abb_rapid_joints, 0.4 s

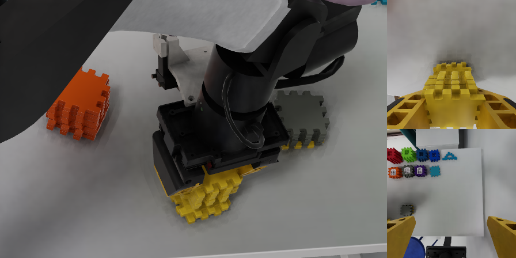R joints -12 77 98 -84 -6 -10, 276 -352 301, 46 1 -89, 0 -100 -2, 94. L joints -62 108 74 -55 0 -76, 158 7 40, 1 -1 -100, 24 -97 1, 44. Camera -247 215 721, 54 -24 -81, -15 -97 19
T_ROB_R: MoveAbsJ [-12.2,77.4,98.3,-84.3,-6.0,-10.4], vmax, fine, tool0;
T_ROB_R: g_MoveTo 93.9;
T_ROB_L: MoveAbsJ [-62.3,107.9,73.9,-55.4,0.5,-76.4], vmax, fine, tool0;
T_ROB_L: g_MoveTo 43.7;

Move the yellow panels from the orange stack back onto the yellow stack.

T_ROB_R: g_MoveTo 94.0;
T_ROB_L: MoveAbsJ [-62.5,108.9,72.6,-53.5,0.4,-76.7], vmax, fine, tool0;
T_ROB_L: g_MoveTo 38.2;
